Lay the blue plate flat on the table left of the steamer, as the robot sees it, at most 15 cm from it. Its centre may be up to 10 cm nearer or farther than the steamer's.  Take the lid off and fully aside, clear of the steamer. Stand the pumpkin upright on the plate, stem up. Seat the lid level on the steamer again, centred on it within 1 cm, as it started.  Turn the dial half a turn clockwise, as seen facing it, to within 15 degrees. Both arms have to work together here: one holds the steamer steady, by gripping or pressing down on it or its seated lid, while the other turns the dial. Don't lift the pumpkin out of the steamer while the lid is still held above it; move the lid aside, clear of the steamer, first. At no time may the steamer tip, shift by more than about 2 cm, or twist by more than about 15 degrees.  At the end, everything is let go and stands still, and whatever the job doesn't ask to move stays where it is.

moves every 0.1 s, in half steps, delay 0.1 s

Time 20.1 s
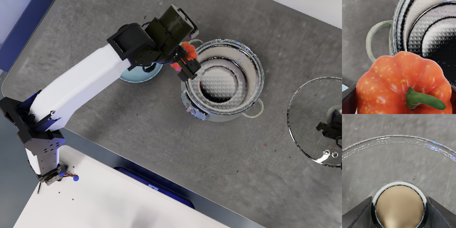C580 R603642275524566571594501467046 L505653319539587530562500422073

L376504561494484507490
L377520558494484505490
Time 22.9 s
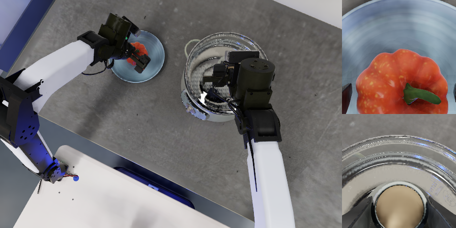C580 R537649312499566575600500501046 L469692337529590532574500433087

hold
R497514499 L496478495
R496530497 L492454493
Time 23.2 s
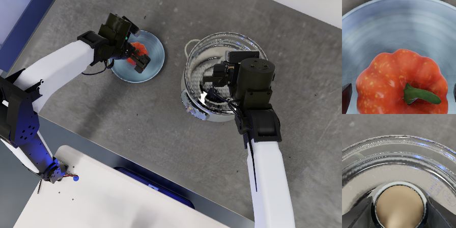C580 R537650312499566575600500501046 L469692337529590532574500433087

R497534499 L494414478503500496462
R498530501 L496390464506500495462
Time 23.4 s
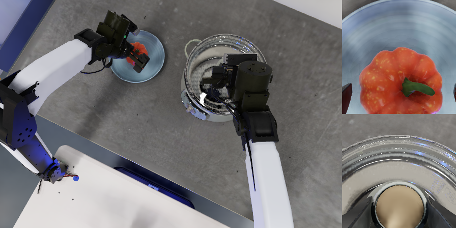C580 R537653311499566575600500501046 L469687336529590532574500433080

R499522503 L524410433515502484477
R501524502 L552440404522504476495
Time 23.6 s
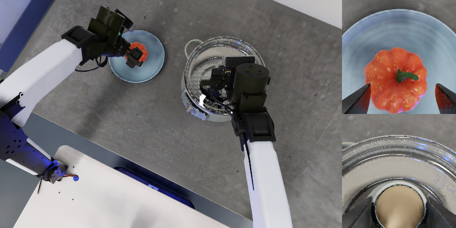C580 R537655311499566575600500501046 L469676332532588535574500433053

R500516500 L572462395528504471500
R500506500 L575460402535502466500
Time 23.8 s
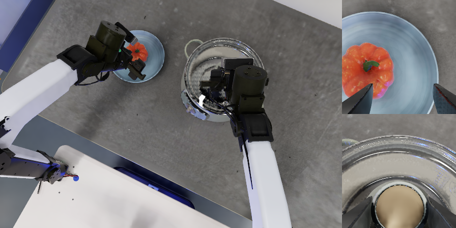C580 R537657311499566575600500501046 L474672321539583539572499431050

R500506500 L578464408537500462500
R499506498 L580466407537498462500
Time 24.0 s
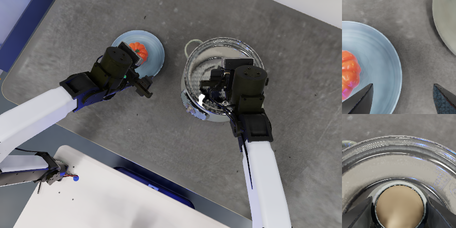C580 R537657312499565576600501501046 L482670310548574547570500429050

R499506498 L580480407538498460500
R499508498 L579492410538498458500
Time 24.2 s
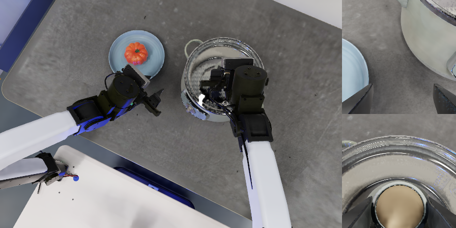C580 R537657312499565576600501501046 L490669300556563554569500428050

R501508497 L575510420538498458500
R499506498 L570520429536498459500
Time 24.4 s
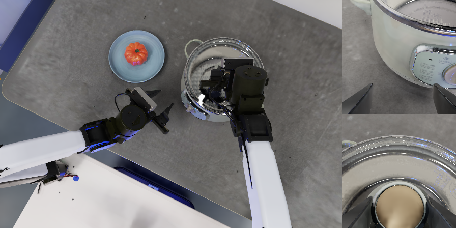C580 R537657312499565576600501501046 L497672290563550559568501426050

R501506497 L551514449528496467500
R501506497 L536500468522496472500
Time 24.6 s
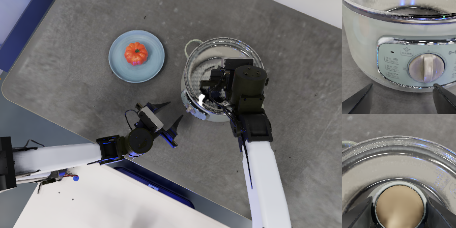C580 R537657312499565576600501501046 L504676282568538563567502426050

R501506497 L515488490514496482500
R501506497 L502488499507498492500
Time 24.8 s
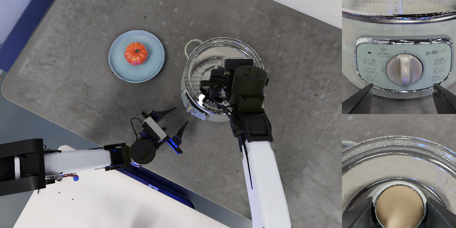C580 R537657312499565576600501501046 L507677280570529565568501426050

R499504498 L496490502
R501504497 L496496502
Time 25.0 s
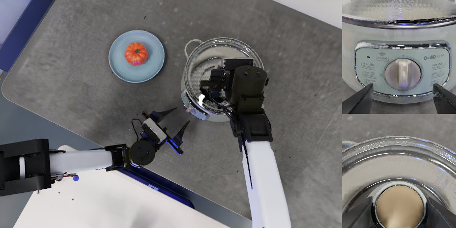C580 R537657312499565576600501501046 L508676280571527565568500427050

R501504497 L496498502
R499504498 L496498502
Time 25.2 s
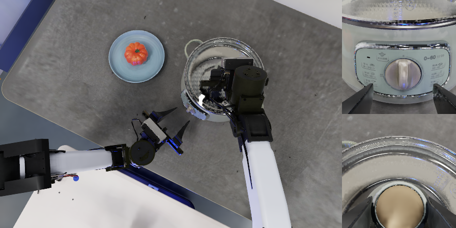C580 R537657312499565576600501501046 L507676280571526566568501427050

R499504498 L496498502
R499504498
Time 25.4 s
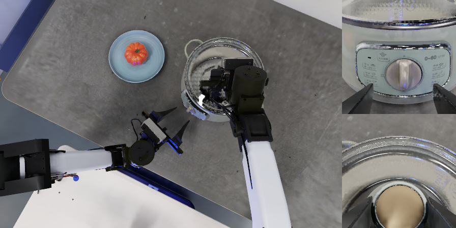C580 R537657312499565576600501501046 L507676280571526566568501427050

R501504497
R499504498
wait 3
R499504498 L511510508500500500478
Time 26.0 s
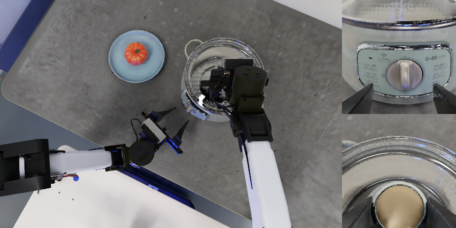C580 R537657312499565576600501501046 L507676280571526566568501427050

R499506498 L523520516500500500478
R499508498 L528518518500502500489
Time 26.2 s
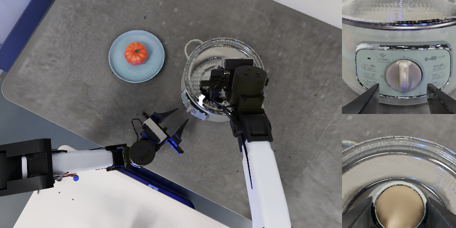C580 R537657312499565576600501501046 L508677280570526566568501427035

R500510500 L526508518
R500510500 L516502510
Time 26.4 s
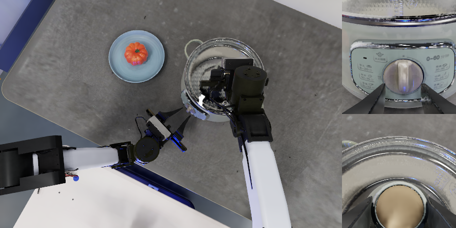C580 R537657312499565576600501501046 L511678282570526566568501427029

R499508498 L507504501
R499508498 L504504498498502501479
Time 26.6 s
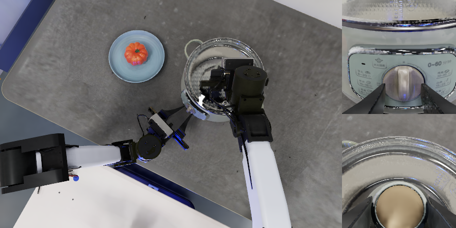C580 R537657312499565576600501501046 L512678283571525566568501427029

R499508498 L504504498498502501479
R499508498 L504504498498502501491
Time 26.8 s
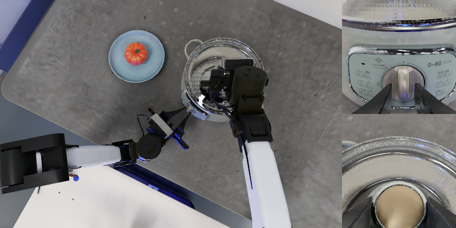C580 R537657312499565576600501501046 L512678283571525566568501427015

R499508498 L504504498
R499508498 L502504499
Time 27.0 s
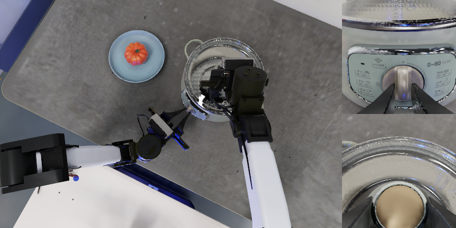C580 R537657312499565576600501501046 L512678283571525566568501427012

R499508498 L502504499
R500506500 L502504499532512531505
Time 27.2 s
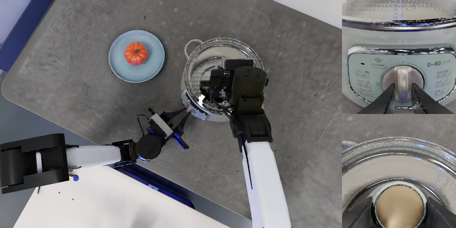C580 R537657312499565576600501501046 L512678283571525566568501427012

R500506500 L502504499564522560500
R499506498 L502504499584528580500
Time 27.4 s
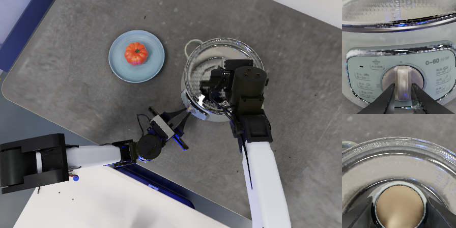C580 R537657312499565576600501501046 L512678283571525566564516425012

R499506498 L503504501589530584500
R499506498 L503504501591532585500
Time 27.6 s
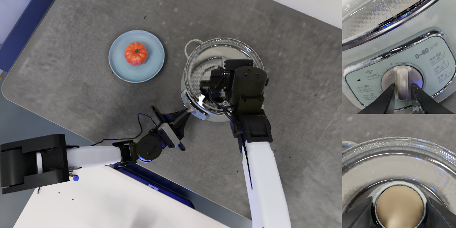C580 R537657312499565576600501501046 L512679283570525566549550429012

R499506498 L503504501591532585500
R499506498 L503502501591532585500
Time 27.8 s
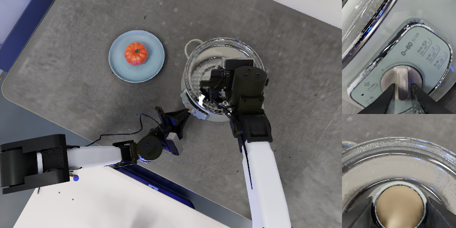C580 R537657312499565576600501501046 L512679283570525566525579443012

R499506498 L501502502591532585500
R499504498 L501502502590532583500
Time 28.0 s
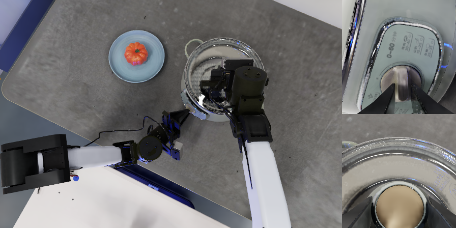C580 R537657312499565576600501501046 L512679283570525566497594467012

R499504498 L501502502590532583500
L501500502590532583500
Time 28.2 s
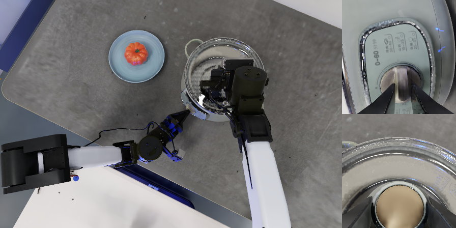C580 R537657312499565576600500500046 L511680283571526566469595496012

L501500502590532583500
L501500502590532583500
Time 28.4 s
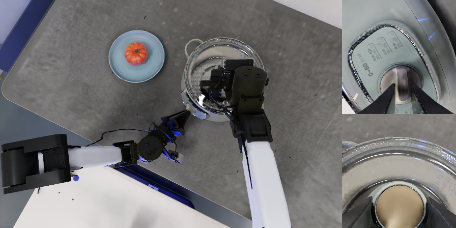C580 R537657312499565576600500500046 L511680283571526566447581525011

L501498502590532583500
L503498501590532583500
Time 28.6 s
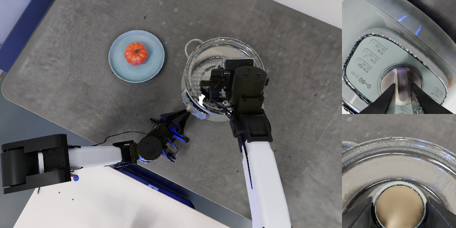C580 R537657312499565576600500501046 L511680284570526566433554550011

L503498501590532582500
L503498501558522552500
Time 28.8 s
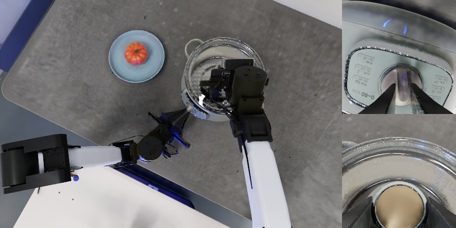C580 R537657312499565576600500501046 L510680284570526566429519568011

L504496500526512523500
L504496500509506505500
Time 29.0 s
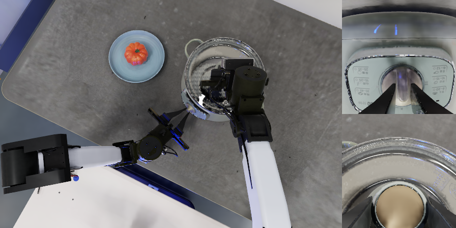C580 R537657312499565576600500501046 L510680284570526566432497573011

L504498500
L504496500
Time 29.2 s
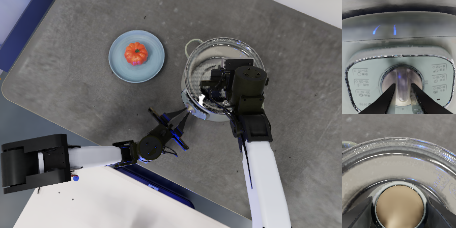C580 R537657312499565576600500501046 L510680284570526566432495573011

L504496500
L504496500
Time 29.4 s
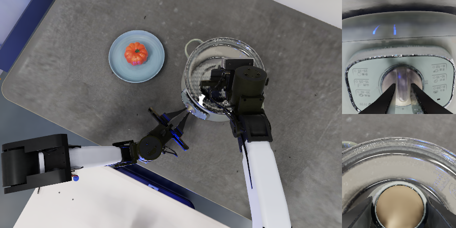C580 R537657312499565576600500501046 L510680284570526566432495573011

L504496500
L504496500
L504496500
L504496500
L504496500
L504496500
R499498498 L504496500499504498519
R499492498 L504496500499504498519
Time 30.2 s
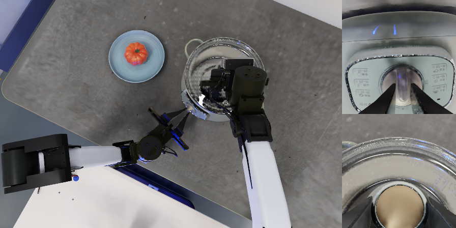C580 R537657312499565576600500501046 L510680284571526566433495574014

R499492498498500501540 L487490486502500499540
R500490500500500500540 L471482476502498499540
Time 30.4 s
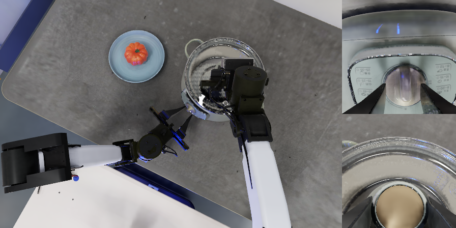C580 R537658312499566575600500501048 L511679284572526565434495575035

R501470493504502503537 L469470477502498499528
R506452484506504504517 L474466482500498500509
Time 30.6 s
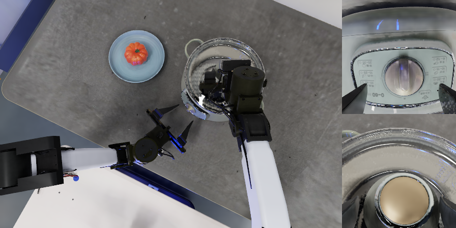C580 R536659310499569573600499503077 L508677282572525565434495575064

R507422468511504504500 L482480491
R506402462515504504500 L490496498
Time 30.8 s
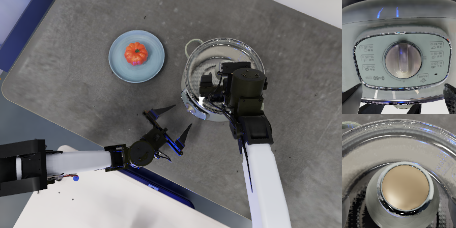C580 R536658306499571571600498503087 L506674280572525565434495575069

R505410469515504504500 L494504501
R508430479513504505500 L494502501
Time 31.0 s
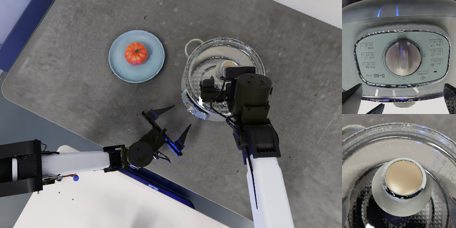C580 R536651302499570572600499503087 L506673280572525565434495575069

R508452494512506506500 L495502503
R507460506513506505500 L498500501
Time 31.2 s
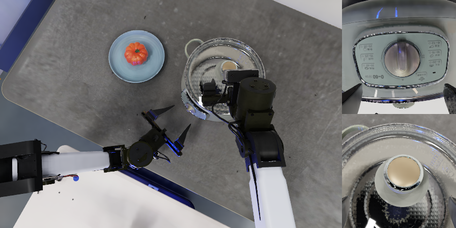C580 R536648299499570571600499503087 L506674280572526565434495575069

R508464512513506505500
R506462513513504505500
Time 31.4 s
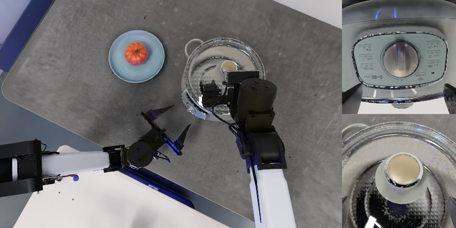C580 R536648299499570571600499503087 L505674280571526565433495574069

R507462514515504504500
R507460514515504504500
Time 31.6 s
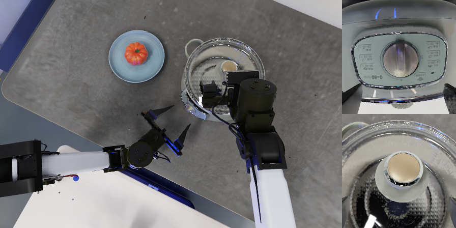C580 R536648298499570571600499503087 L505674280571526565433495574069

R508468512512504503500
R505480506508504503500
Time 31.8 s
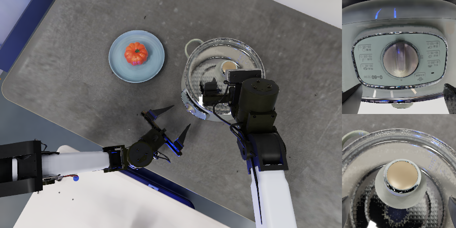C580 R536645300499568574600499502087 L505674280571526565433495574069

R502490504
R501494502
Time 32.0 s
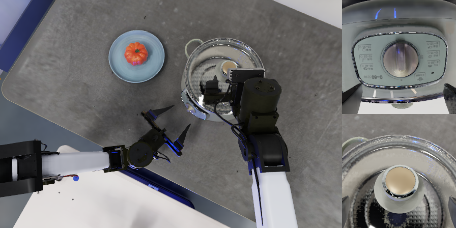C580 R537644300499566575600500502087 L505674280571526565433495574069

hold
hold
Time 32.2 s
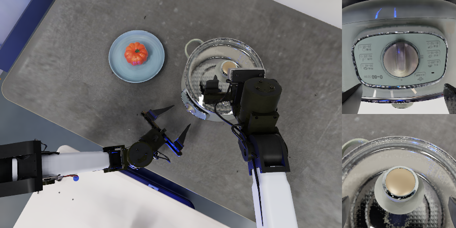C580 R537644300499566575600500501087 L505674280571526565433495574069

hold
hold
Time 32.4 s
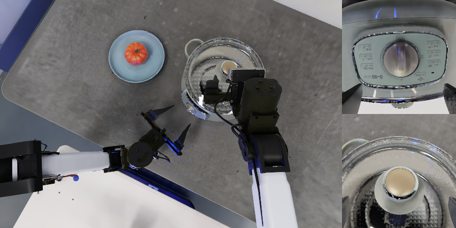C580 R537644300499566575600500501087 L505674280571526565433495574069

hold
hold
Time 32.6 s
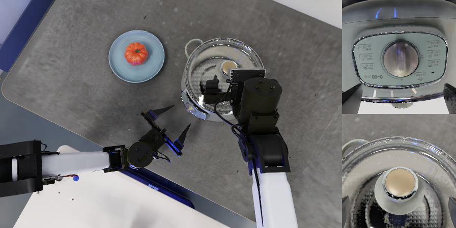C580 R537644300499566575600500501087 L505674280571526565433495574069

hold
hold
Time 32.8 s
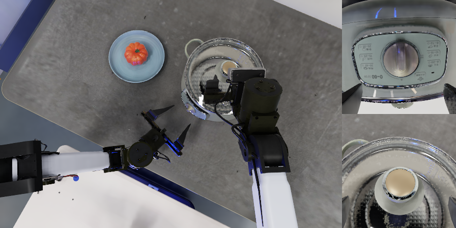C580 R537644300499566575600500501087 L505674280571526565433495574069

hold
hold
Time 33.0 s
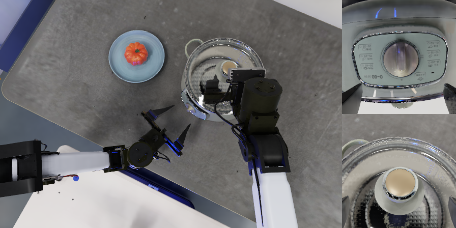C580 R537644300499566575600500501087 L505674280571526565433495574069

hold
hold
